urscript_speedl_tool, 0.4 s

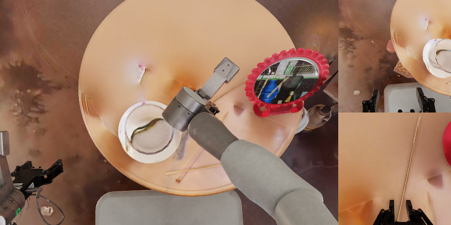R 109 1186 295, 29 91 29, 72 0 -69, 22. L -285 998 102, 18 82 54, 97 -23 2, 69. Camera 1199, 0 98 22, 100 0 0

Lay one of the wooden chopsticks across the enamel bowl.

speedl(in_tool([-0.003, 0.000, 0.006, -0.01, 0.00, 0.00]), a=5) # right
rq_move(244) # right
speedl(in_tool([0.000, 0.000, 0.000, 0.00, 0.00, 0.00]), a=5) # left
rq_move(3) # left
